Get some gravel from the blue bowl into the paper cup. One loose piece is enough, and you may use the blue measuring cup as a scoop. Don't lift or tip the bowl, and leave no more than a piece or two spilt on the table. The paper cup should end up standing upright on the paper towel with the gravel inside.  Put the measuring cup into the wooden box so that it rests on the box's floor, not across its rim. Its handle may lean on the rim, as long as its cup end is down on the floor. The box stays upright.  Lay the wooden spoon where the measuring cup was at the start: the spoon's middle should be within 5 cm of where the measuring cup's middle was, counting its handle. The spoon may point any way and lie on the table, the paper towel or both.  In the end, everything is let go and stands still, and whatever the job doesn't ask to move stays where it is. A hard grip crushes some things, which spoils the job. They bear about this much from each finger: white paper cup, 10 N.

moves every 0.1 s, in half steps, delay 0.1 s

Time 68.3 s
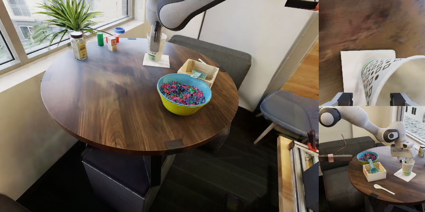C541 R505571431505595531507468595040e595484350

hold
R499480501500502500494
R501458501500502500494
R507426501499508501500
R516402498497516503500
R538394495494532506500
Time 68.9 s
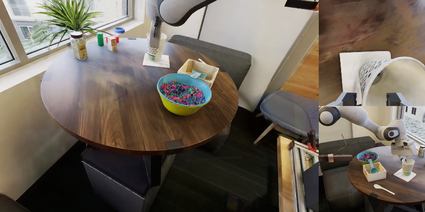C541 R504566432504595532508468594032e596481350

R556398491493542510500
R579426488492548511500
R596454485492548511500
R580480483492536509500
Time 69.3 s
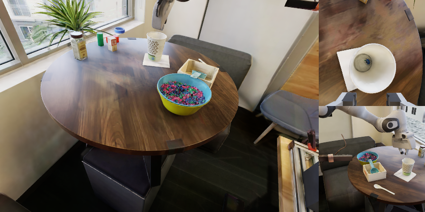C541 R511551433504595530528470591032e600470347

R582504485493534510500
R583520486493538513500
R566522489494532511500
R571528491494534511500
